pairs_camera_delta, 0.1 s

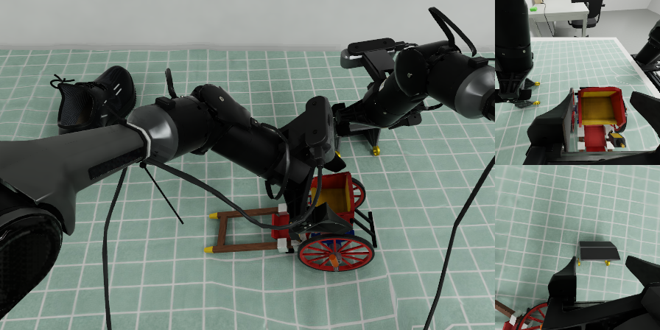R 209 -71 702, -8 24 97, 98 -15 12, 96. L 125 40 533, 79 43 43, -8 77 -63, 96. Camera 577, 1 -63 -77

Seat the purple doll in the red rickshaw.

R: position x=+0 y=+0 z=+0 rotation rx=+0.1 ry=-0.1 rz=+0.0 grip=+1 | L: position x=-3 y=-2 z=+1 rotation rx=+1.1 ry=-0.4 rz=+0.3
